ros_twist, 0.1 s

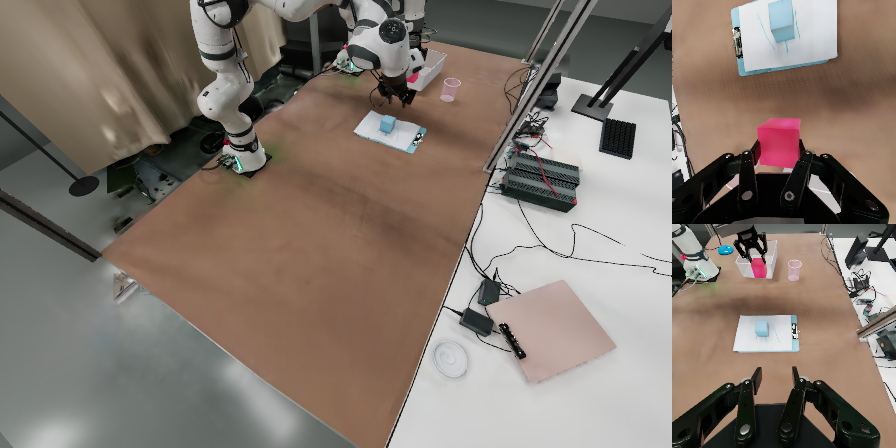R 559 -201 309, -2 53 -85, 100 3 -1, 52. L 443 315 192, 19 -3 -98, -98 5 -19, 59. Camera 857 -1151 898, -30 48 -82, 86 51 -1

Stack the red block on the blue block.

right_twist: {linear: {x: 0.000, y: 0.000, z: 0.000}, angular: {x: 0.00, y: 0.00, z: 0.00}}
right_gripper: {position: 0.053}
left_twist: {linear: {x: 0.009, y: -0.145, z: -0.003}, angular: {x: -0.03, y: 0.01, z: 0.03}}
left_gripper: {position: 0.018}
